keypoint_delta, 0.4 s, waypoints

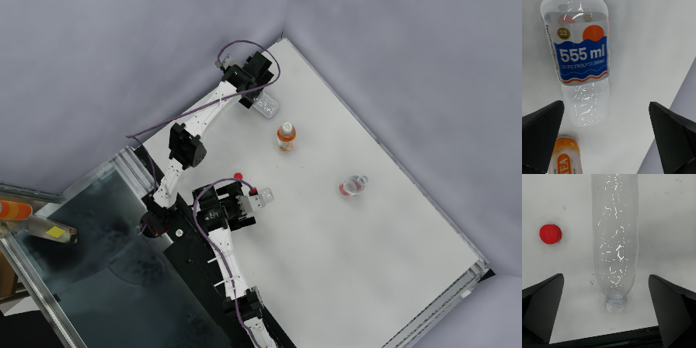R -81 1144 102, 48 82 31, 35 14 -93, 92. L -10 1130 512, 3 90 43, 61 -36 71, 91. Camera 1247, 0 98 18, 100 0 0

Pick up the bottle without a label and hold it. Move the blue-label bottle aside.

R500503499503503494500499502 L500500500503498503497502497
